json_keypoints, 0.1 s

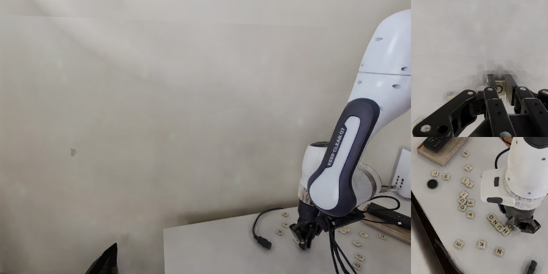R 474 36 16, 0 0 -100, 0 100 0, 18. Camera 113 523 545, 89 -34 -30, -36 -93 0
{"arm": {"points": [474.6, 36.0, 135.9, 474.1, 17.1, 15.9, 474.2, 54.7, 15.8]}}

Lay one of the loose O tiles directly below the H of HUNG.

{"arm": {"points": [474.3, 36.1, 135.9, 473.9, 23.8, 15.9, 474.0, 48.0, 15.9]}}
